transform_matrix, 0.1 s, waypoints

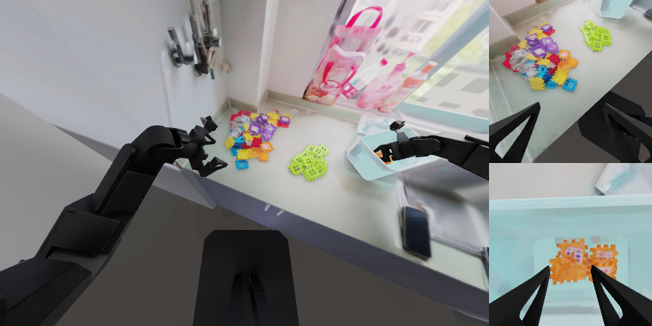R 550 -546 58, 40 10 -91, 26 -96 1, 64. L 470 108 163, 34 -63 -70, -89 -47 -1, 99. Base. Camera 218 23 531, 51 0 -86, 1 -100 1
right matrix: 0.879 0.263 0.397 0.550 0.243 -0.965 0.102 -0.546 0.410 0.007 -0.912 0.058; gripper: 0.064
left matrix: 0.321 -0.885 0.337 0.470 -0.622 -0.465 -0.630 0.108 0.714 -0.007 -0.700 0.163; gripper: 0.099
base: 0.000 0.000 0.000

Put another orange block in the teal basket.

right matrix: 0.880 0.269 0.393 0.548 0.245 -0.963 0.111 -0.555 0.408 -0.001 -0.913 0.141; gripper: 0.075
left matrix: 0.307 -0.888 0.343 0.470 -0.618 -0.460 -0.637 0.108 0.723 -0.016 -0.690 0.163
